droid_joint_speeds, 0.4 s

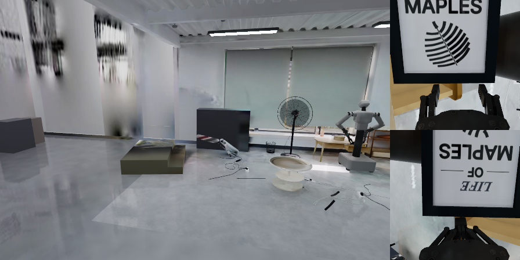R joints 26 39 -78 -74 5 25 67, 120 -165 51, -57 29 -77, 81 5 -58, 0. L joints -24 29 77 -75 -8 37 -63, 119 63 53, -56 -31 -77, -81 1 59, 63. Camera -4762 2376 1261, 95 21 -22, 22 -98 0

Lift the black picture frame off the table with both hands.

[0.03, -0.13, -0.17, 0.28, 0.07, -0.19, -0.28, 1.00, 0.08, -0.10, 0.00, 0.22, 0.07, -0.17, 0.23, 0.14]
